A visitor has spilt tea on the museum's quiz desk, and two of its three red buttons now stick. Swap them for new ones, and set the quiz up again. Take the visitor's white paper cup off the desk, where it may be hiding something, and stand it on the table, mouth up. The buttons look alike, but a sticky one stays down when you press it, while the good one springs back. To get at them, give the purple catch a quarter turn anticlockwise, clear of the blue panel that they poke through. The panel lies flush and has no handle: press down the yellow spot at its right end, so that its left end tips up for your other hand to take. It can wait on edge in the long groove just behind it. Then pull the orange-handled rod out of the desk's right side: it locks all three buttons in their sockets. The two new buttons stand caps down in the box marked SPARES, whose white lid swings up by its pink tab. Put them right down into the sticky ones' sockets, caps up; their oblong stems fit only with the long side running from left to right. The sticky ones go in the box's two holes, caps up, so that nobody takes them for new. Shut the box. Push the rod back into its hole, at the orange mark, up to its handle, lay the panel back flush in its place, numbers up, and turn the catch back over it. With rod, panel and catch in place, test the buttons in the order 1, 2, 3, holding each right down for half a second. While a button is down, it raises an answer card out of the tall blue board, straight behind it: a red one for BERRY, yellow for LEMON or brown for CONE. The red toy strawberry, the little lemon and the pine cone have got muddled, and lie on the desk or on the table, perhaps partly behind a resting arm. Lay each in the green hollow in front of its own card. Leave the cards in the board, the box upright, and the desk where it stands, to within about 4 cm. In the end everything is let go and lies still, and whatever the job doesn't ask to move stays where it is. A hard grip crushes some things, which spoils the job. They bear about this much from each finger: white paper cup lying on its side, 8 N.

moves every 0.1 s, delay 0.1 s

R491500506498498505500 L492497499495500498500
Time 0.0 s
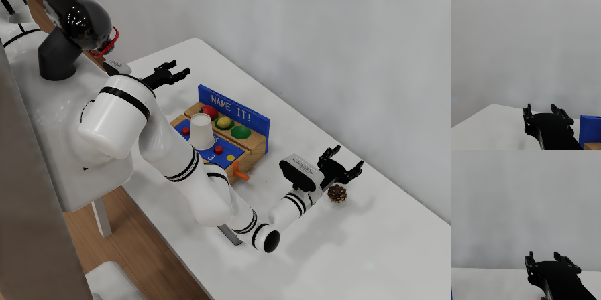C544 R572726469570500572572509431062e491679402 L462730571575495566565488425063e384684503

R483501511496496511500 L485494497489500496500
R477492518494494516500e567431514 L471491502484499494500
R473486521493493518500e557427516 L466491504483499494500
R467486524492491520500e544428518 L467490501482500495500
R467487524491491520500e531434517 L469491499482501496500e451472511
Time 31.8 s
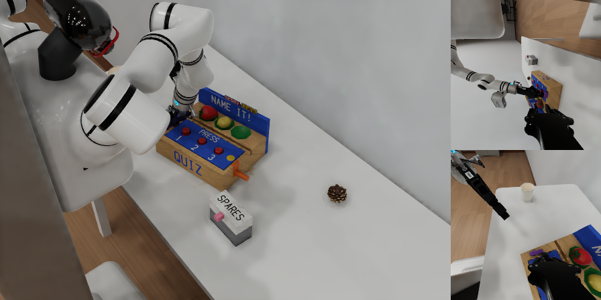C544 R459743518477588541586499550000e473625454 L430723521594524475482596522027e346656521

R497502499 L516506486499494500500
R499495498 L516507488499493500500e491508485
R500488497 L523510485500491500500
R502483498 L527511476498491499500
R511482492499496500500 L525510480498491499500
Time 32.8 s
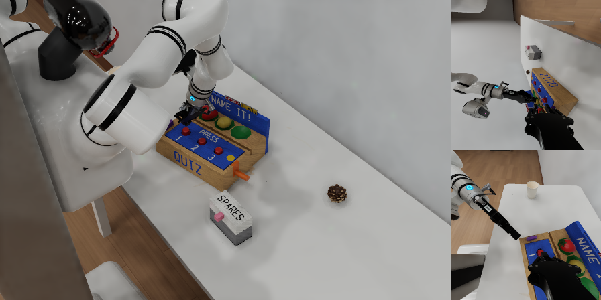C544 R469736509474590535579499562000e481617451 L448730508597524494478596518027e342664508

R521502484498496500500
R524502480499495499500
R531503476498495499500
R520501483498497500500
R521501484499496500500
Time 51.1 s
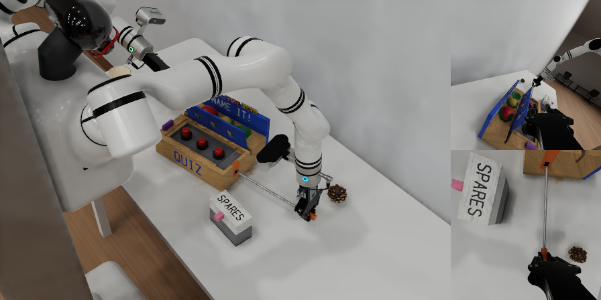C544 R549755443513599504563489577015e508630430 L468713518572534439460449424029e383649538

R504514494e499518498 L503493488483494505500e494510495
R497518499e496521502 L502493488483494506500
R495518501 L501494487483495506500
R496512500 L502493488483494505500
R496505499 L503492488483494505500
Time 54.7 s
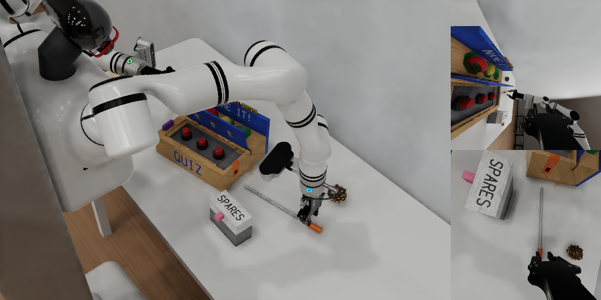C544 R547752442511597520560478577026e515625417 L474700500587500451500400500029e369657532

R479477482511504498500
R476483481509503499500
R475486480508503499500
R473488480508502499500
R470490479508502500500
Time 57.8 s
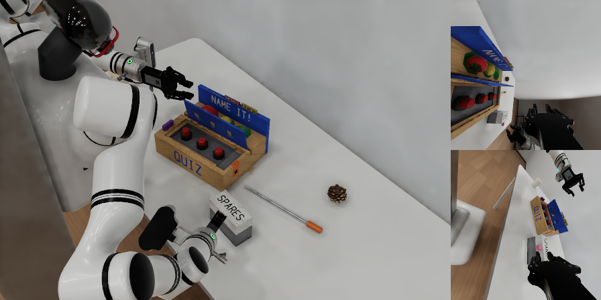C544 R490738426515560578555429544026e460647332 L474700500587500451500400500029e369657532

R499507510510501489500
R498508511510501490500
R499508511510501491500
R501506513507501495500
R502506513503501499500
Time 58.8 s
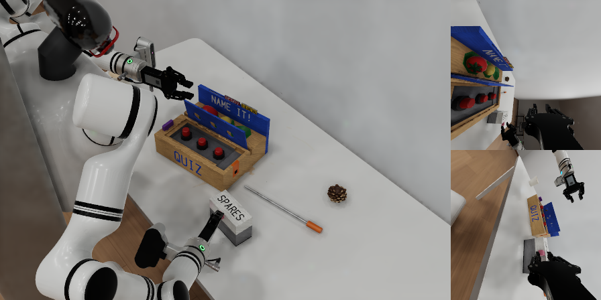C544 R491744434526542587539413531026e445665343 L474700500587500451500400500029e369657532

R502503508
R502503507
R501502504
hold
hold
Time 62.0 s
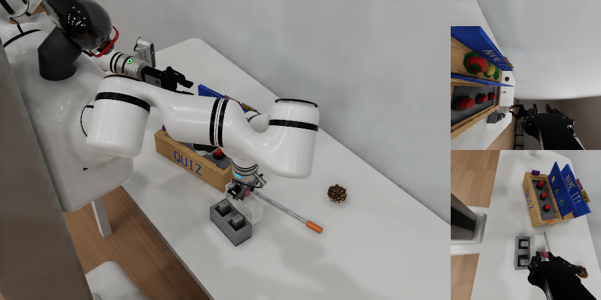C544 R508737448503593536577475559026e520625380 L474700500587500451500400500029e369657532

R501498504
hold
hold
hold
R499490497500500500508
R499480493500500500508
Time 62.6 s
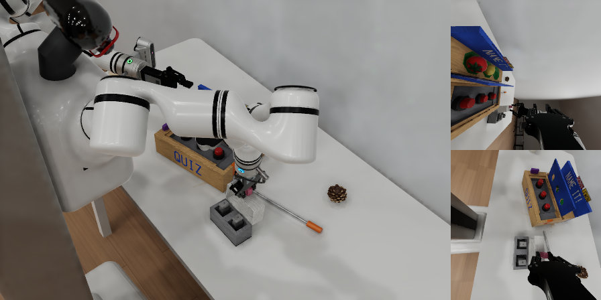C544 R508736449502594534577477560027e520622384 L474700500587500451500400500029e369657532

R502475491500500499505
R503476492
R500486496499506502500
R497496500498511505500
R495501501497514507500
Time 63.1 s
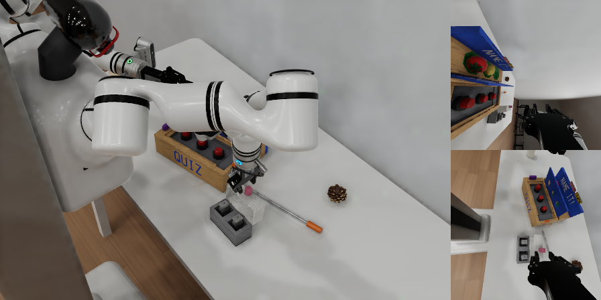C544 R507728446502595533580479556033e519613381 L474700500587500451500400500029e369657532

R492502501495516508500
R491502501495518508500
R491503501495517508500
R491504500494517507500e502501515
R492503501494518506500e501500517
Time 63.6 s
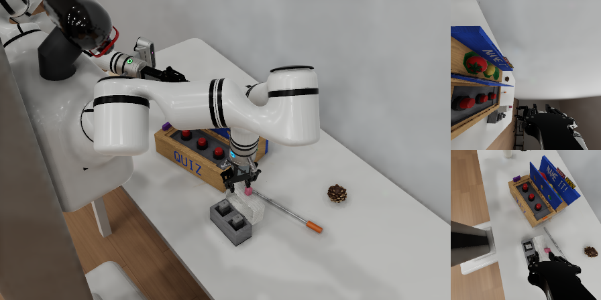C544 R503729445497597525595495529033e520615386 L474700500587500451500400500029e369657532

R491502502495517505500
R491503500495518505500
R491503500495518504500
R492504501495518502500
R492504501496518501500
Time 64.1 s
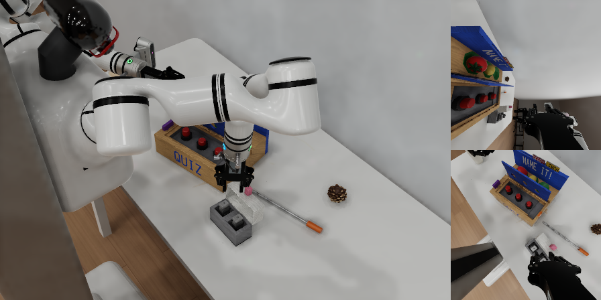C544 R499730445496598517600505495033e520616393 L474700500587500451500400500029e369657532

R491503501497518500500
R491503500497518500500
R491504500498517499500
R492504500499517498500
R491504499499517498500
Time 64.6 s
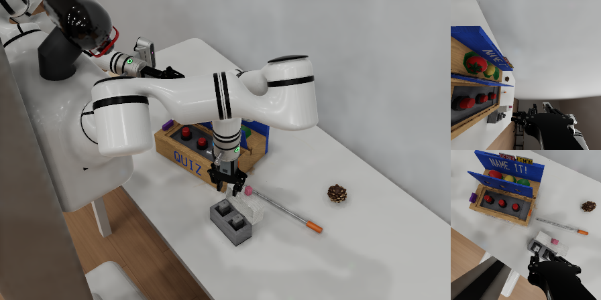C544 R496732445502599512591504459033e520620399 L474700500587500451500400500029e369657532

R492504500500518497500
R492504500501518497500
R491504500502517497500
R492504498502517497500e497514515
R492504498501514497500e496513514
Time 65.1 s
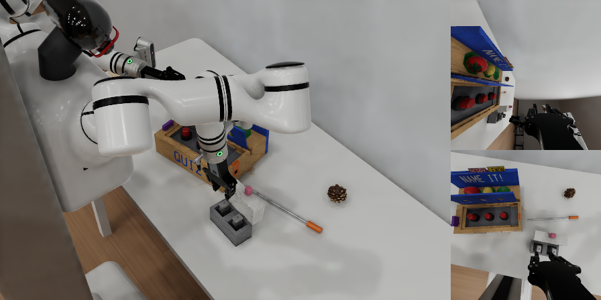C544 R493734445511599512571501430033e520627405 L474700500587500451500400500029e369657532

R494503499501511498500
R495501501501505499500
R498501499
hold
hold
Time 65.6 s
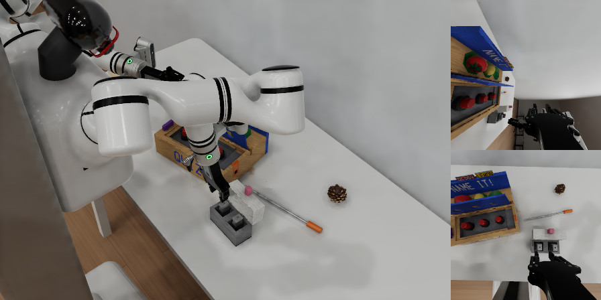C544 R491735445515598512562500421033e519631409 L474700500587500451500400500029e369657532

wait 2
R505511503500499500500
R509520506500498500500
R507517505
R503515503
R501515502500499501500
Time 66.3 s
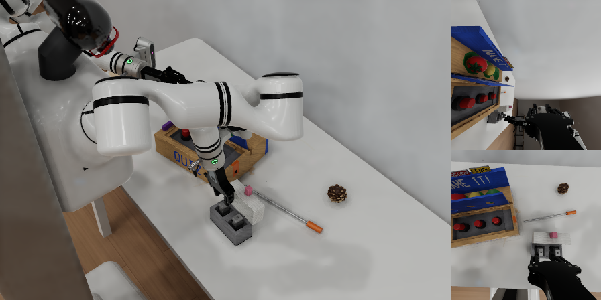C544 R494741446515598512563500422033e518634408 L474700500587500451500400500029e369657532

R500515501
R500510501
R500508500
R500507500
R499508500
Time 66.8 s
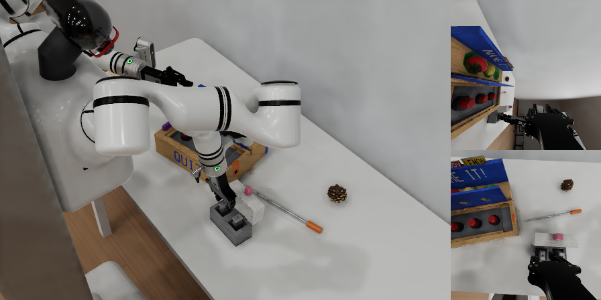C544 R495746447515598512564500423033e518638408 L474700500587500451500400500029e369657532

R499508500
R499508500
R499507500
R499504500
hold
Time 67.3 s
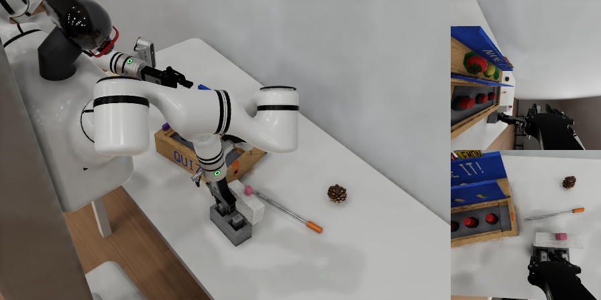C544 R495749447515598512564500423033e517640408 L474700500587500451500400500029e369657532

hold
hold
R500500500500500500467 L500500500500500500515
R500500500500500500467 L500500500500500500515
R500500500500500500479 L500500500500500500510
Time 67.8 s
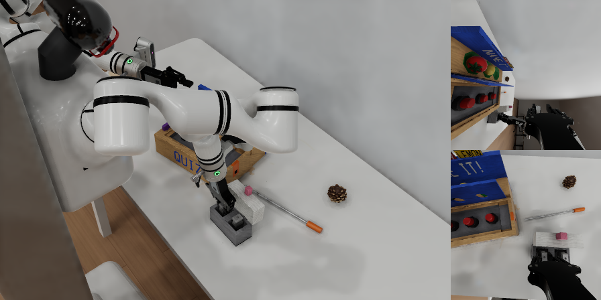C544 R495750447515598512564500423019e517640408 L474700500587500451500400500038e369657532

R500500500500500500485
R500500500500500500485
R500500500500500500485
hold
R500498501 L503496499497500503500
R501496501 L505492498494500507500
R502493502 L507487497492500511500
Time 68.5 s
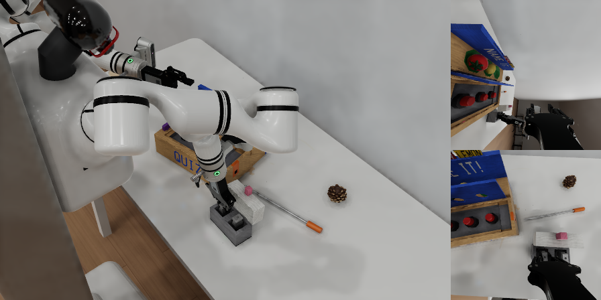C544 R495749447514598512564500423016e518640408 L475699499587501451504400504044e369655533

R503490502 L508486497491500513500
R503487501 L509486498491500513500
R502486500 L509486498491500513500
R502485501 L507488498493500510500
R502484501 L506490498495500508500e502485505
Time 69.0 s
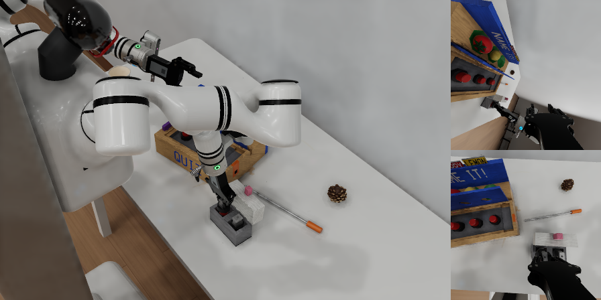C544 R494744447514598512564500423016e518636407 L479692497586512450525406521044e369644538

R502479500 L503495499497500504500
R501474499 L501497500
R502476500506499501490
R503479501511498504490
R503479500514498507490
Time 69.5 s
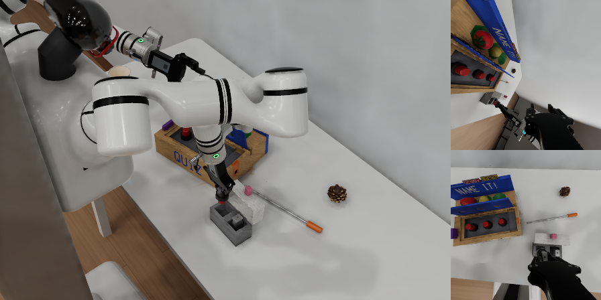C544 R493734447512598517565506425016e520628403 L480690497585514450530408525044e370641539

R504477503516498508490
R505478507516499509490
R506479510516499509490
R506480515517499509490
R506482517517499509490
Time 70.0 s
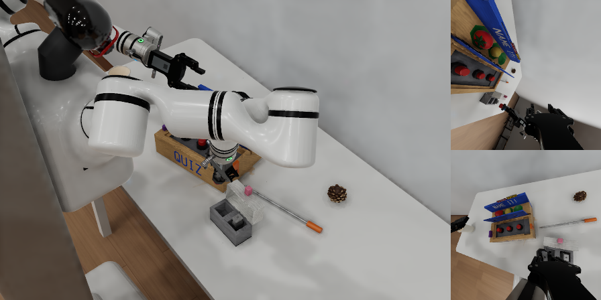C544 R493724452494589545567537436016e519619379 L480690497585514450530408525044e370641539

R505482519517499509490
R504481522517499509490
R504479524517498509490 Le496504498
R503477527518496508490 Le496504498
R501476528519495507490 L499502500
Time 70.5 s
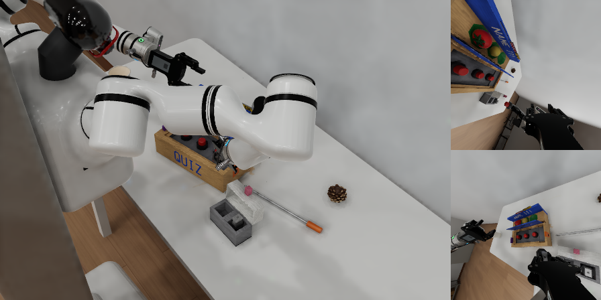C544 R494716461478571567560564452016e518613376 L480690497585514449530408525044e369641539

R497479525519496509490
R498482522518496510490
R498484521517496510490
R497483521517496510490
R496482521517496510490
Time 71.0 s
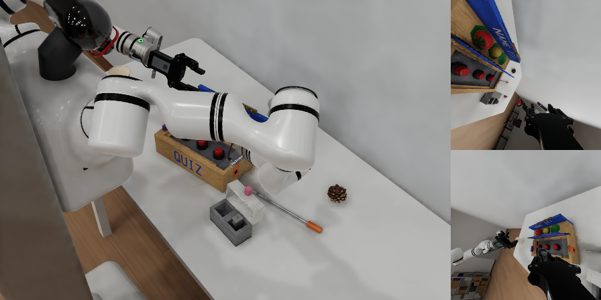C544 R494705473464542584551584480016e520623381 L480691497585514450530408525044e369642539

R496482522517496510490
R496484521516497509490
R496491513510498506490
R497492510508498505490
R499490511509498505490
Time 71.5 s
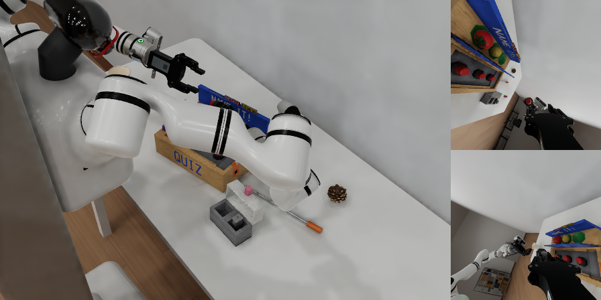C544 R493698482456515588540592504016e519639386 L480691497585514450530408525044e369642539

R498490512509498505490
R497493509507498505490
R498495506505499503490
R498496505504499502490
R499494506505499503490
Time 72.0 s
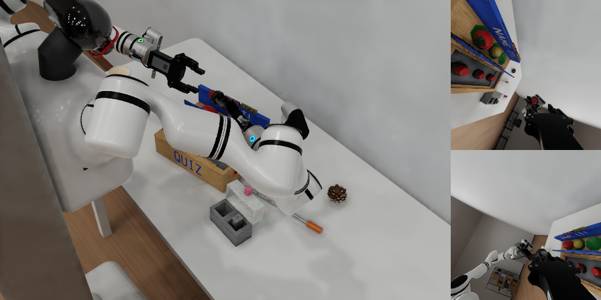C544 R493695486453502588534593516016e517648391 L480691497585514450530408525044e369642539

R500493507505499503490
R499494506505499503490
R499495505504499503490
R499498503
R499499502
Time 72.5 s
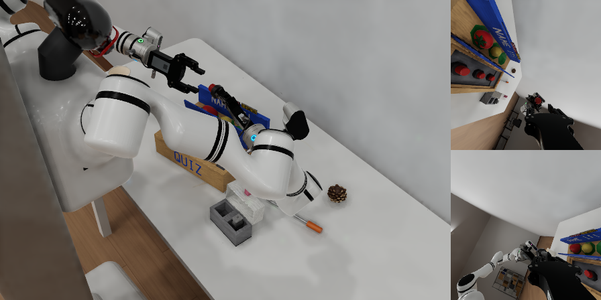C544 R493693488451494587529593523016e515653394 L480691497585514450530408525044e369642539

R500498501
hold
hold
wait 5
L509501495
L516502491
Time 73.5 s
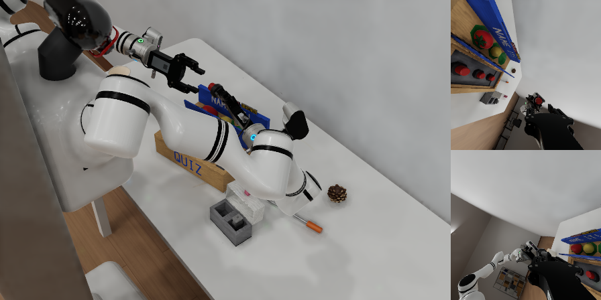C544 R492692489452493587529593524016e515654394 L480691497585515450530408525044e369642539

L514500491
L511500493
L511501494
L511501494
L507500496
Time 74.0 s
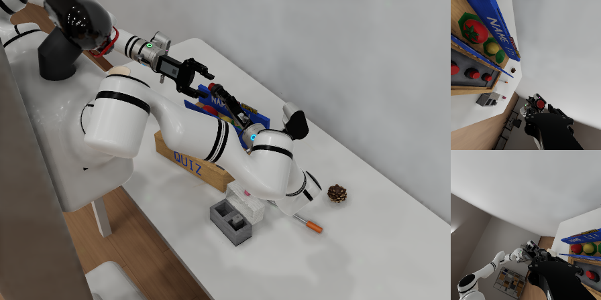C544 R492692489452493587529593524016e515654394 L486692493585514450530408525044e373645539

L506500498
L507500498
L508500497
L508501497
L507501497
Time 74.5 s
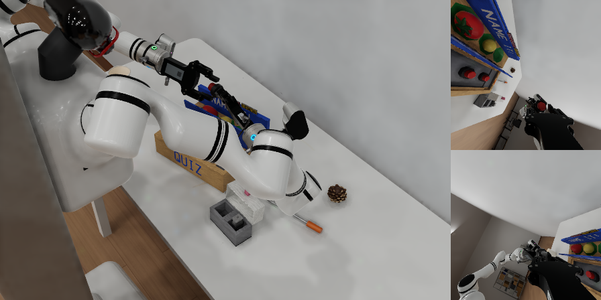C544 R492692489452493587529593524016e515654394 L489692491585514450530408525044e375647538

L504500498
L502499500
hold
hold
L501499500500500500460
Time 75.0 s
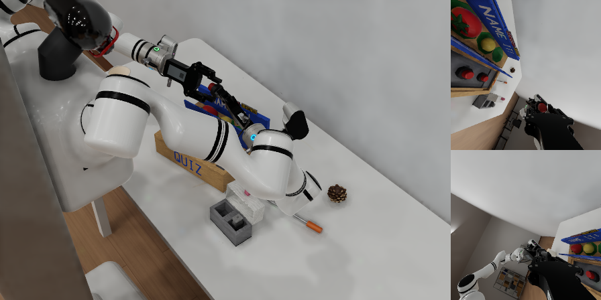C544 R492692489452493587529593524016e515654394 L490693491585514450530408525044e376647538

L501499500500500500460
L500500501500500500468
L500500500500500500469
L500500500500500500469
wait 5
R500501500500500500528
R500500500500500500528
R500500500500500500524
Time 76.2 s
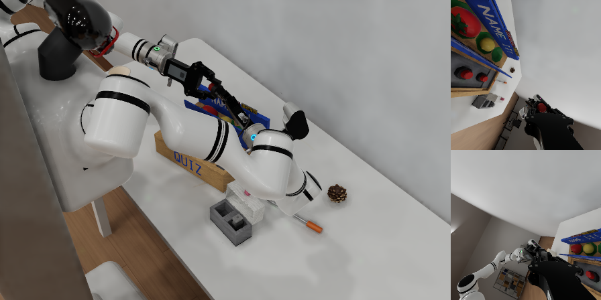C544 R493692489452493587529593524028e515654394 L490692491585514450530408525032e376647538

R499501500500500500506
R500501500
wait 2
R506501489
R511502479
R514504474
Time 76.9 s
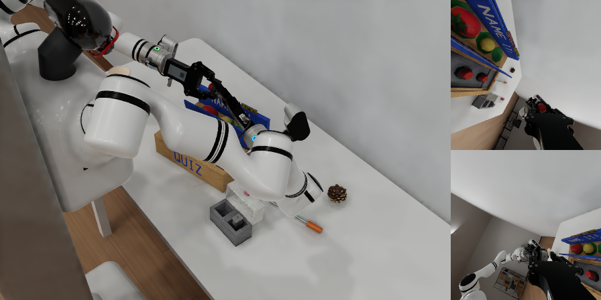C544 R494692486451492587529593524043e515654394 L490692491585514450530408525032e377647538

R514503475
R506507488497499495500 L496503504505503503490
R499512500495498490500 L492505507509505506490
R494514507493497486500 L490504512514507508490
R493515509492496484500 L488506513515509509490
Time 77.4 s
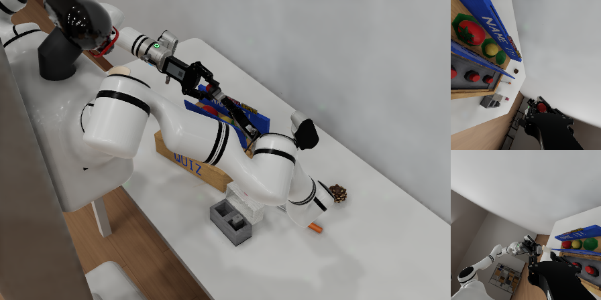C544 R496696480450501586536591520043e516651391 L488694492582523447537409517032e379640540

R493515509492496483500 L488505516517510508490
R493516510492496483500 L489504515517511508490
R493516509491496483500 L489504515516511508490
R493515509491496483500e506467514 L489504515516511507490e513472498
R493515509492496483500e504468516 L489504514516512507490e511477497
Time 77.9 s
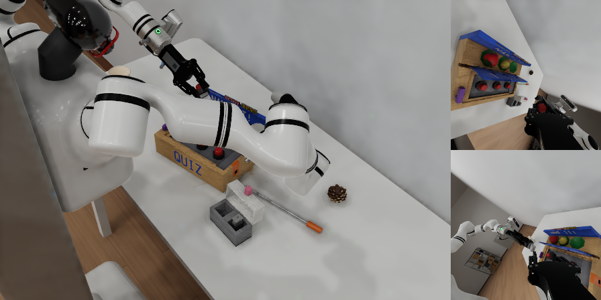C544 R492705485448528581560579511043e520637394 L481699498566550444552416486032e387620542

R493514511492496483500 L487507515516512507490
R493514511492496483500 L487508515515512507490
R493515511492495483500 L487507514515513506490
R493515510492495483500 L488506513515513505490
R492515510492496483500 L487507513515513506490e510491496
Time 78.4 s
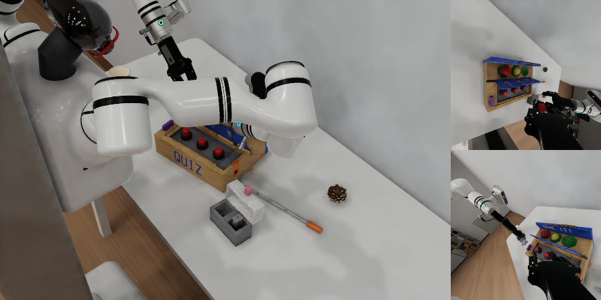C544 R488714490455554571580560505043e520624403 L473704505546572448556431454032e394610540

R491515510492496483500 L486509515515513505490e508494497
R491515511492495483500 L485512516515514504490
R489515511492495483500 L484513513515514503490
R489516510492495483500 L486512513515514502490
R488516510492495484500 L484513513515513501490
